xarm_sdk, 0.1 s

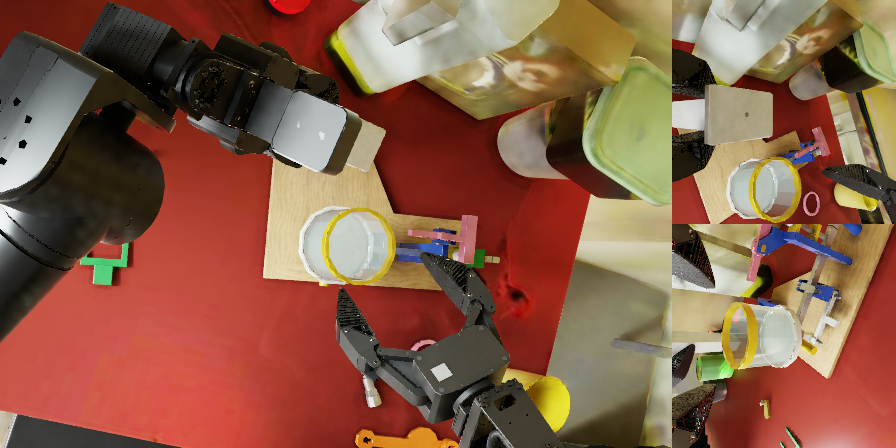R 426 29 194, 57 43 -70, -61 79 -1, 92. L 540 129 196, 17 -72 -67, -96 5 -29, 30. Camera 366 336 868, 12 -35 -93, 28 -89 37
right.set_servo_cartesian([426.2, 28.5, 194.3, -179.4, 45.4, -142.2])
right.set_gripper_position(846)
left.set_servo_cartesian([540.1, 128.6, 195.9, -156.9, -43.1, -109.1])
left.set_gripper_position(275)

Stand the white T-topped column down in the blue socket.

right.set_servo_cartesian([426.3, 28.8, 194.5, -179.5, 45.5, -142.2])
right.set_gripper_position(850)
left.set_servo_cartesian([541.9, 126.7, 196.8, -156.7, -43.4, -109.0])
left.set_gripper_position(0)
